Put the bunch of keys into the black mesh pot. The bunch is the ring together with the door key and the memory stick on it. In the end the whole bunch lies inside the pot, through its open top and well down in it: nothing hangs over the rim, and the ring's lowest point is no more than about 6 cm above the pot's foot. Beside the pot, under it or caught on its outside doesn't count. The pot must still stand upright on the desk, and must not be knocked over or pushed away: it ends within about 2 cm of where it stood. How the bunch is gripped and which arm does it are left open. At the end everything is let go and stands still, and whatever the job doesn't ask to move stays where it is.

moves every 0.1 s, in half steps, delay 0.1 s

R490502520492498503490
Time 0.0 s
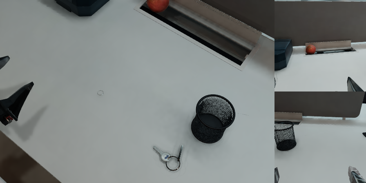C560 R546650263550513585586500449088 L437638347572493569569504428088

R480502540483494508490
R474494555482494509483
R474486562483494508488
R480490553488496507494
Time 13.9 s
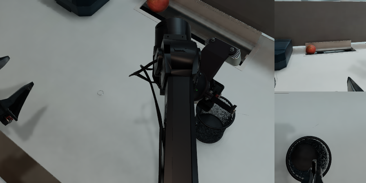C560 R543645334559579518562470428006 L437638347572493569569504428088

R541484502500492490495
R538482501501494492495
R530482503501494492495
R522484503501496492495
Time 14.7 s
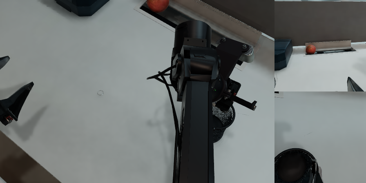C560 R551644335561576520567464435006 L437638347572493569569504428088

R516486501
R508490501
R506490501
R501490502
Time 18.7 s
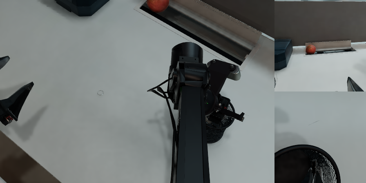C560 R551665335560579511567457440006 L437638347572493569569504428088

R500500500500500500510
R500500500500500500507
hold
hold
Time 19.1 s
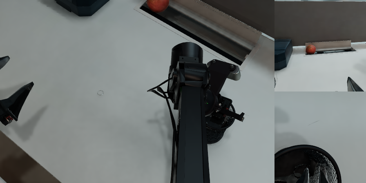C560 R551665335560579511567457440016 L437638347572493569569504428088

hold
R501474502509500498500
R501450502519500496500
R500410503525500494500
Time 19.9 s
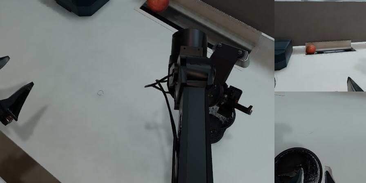C560 R550648335562575522567464435028 L437638347572493569569504428088

R500454483499502498540
R500478490497500500529
R502488496500500497513
hold
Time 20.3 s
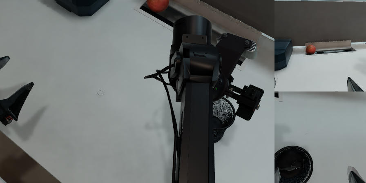C560 R550638332562575522566464435087 L437638347572493569569504428088

R503496500
R504488502
R504488502
R503490500
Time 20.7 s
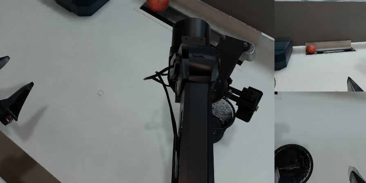C560 R550639332563575521566463435088 L437638347572493569569504428088

R503492500
hold
hold
hold
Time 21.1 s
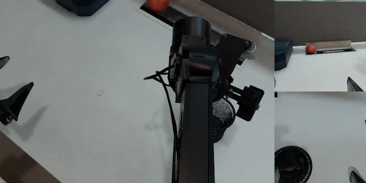C560 R550638332563574522566463435088 L437638347572493569569504428088

hold
hold
hold
hold
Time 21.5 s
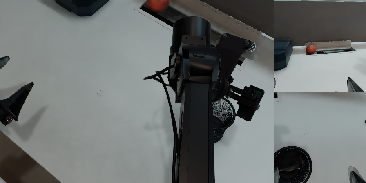C560 R550638332563574522566463435088 L437638347572493569569504428088

hold
hold
hold
hold
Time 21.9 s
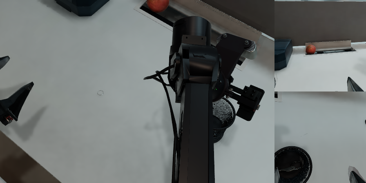C560 R550638332563574522566463435088 L437638347572493569569504428088

hold
hold
hold
hold
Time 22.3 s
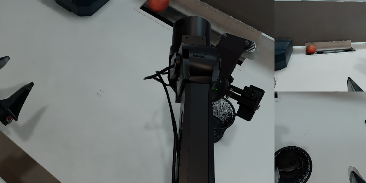C560 R550638332563574522566463435088 L437638347572493569569504428088

done
